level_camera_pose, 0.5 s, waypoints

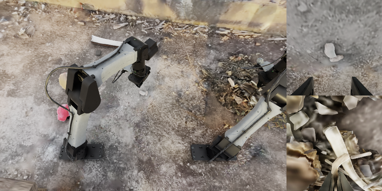R 609 668 397, 2 100 -2, 99 -2 14, 7. L -28 625 396, 2 100 1, 53 -2 85, 42. Camera 733, -2 89 46, 100 2 0
R652667349502600498599498514007 L493656349502600501553498585042

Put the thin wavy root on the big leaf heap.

R654669349501600498599500514000 L493658348499600499553501585041
